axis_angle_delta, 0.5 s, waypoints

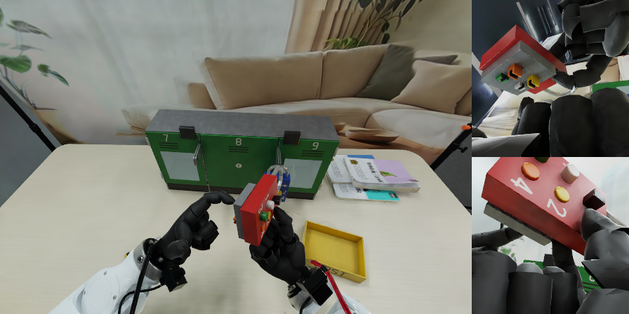R 368 -66 275, 56 0 83, -38 -89 25, 21, tips -4 -136 189, -3 -165 188, -20 -127 109, -5 -129 101, 11 -124 92. L 319 15 272, -36 -72 60, 82 -54 -16, 93, tips -62 75 188, -55 183 194, -34 122 110, -15 126 104, -3 128 97. Camera 161 -12 613, 71 1 -70, 0 -100 -1

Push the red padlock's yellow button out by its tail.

right position: 0.0 0.0 0.0; rotation: 0.99 0.01 0.17 0.1; gripper: 0.0; thumb: -0.1 -0.1 0.0; index: 0.0 0.0 0.0
left position: -1.2 -1.9 -0.7; rotation: -0.54 0.78 -0.30 0.5; gripper: 9.5; thumb: 0.1 0.0 0.0; index: 0.1 -0.1 0.0
